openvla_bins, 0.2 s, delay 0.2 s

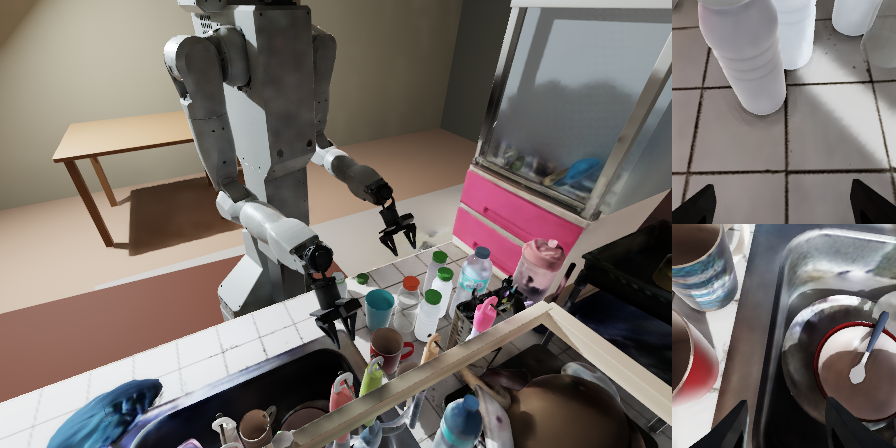R 21 285 799, 34 94 -3, -82 28 -50, 42. L 237 88 1124, 37 91 -17, -89 30 -33, 74. Base. Camera 822, 0 -83 -56

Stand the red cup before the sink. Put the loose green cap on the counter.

125 135 125 141 138 142 119 91 136 135 127 139 141 212 128 128 128
